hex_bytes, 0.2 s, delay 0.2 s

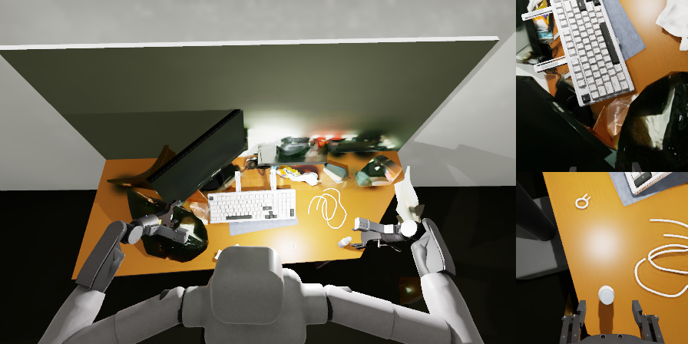R 416 1101 264, -47 87 12, 24 0 97, 58. L -323 1025 345, 30 80 52, -23 59 -77, 70. Camera 1258, 1 89 46, 100 -1 0

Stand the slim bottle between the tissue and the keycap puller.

7647EDA327FC8007FF2BC800800800800800800001
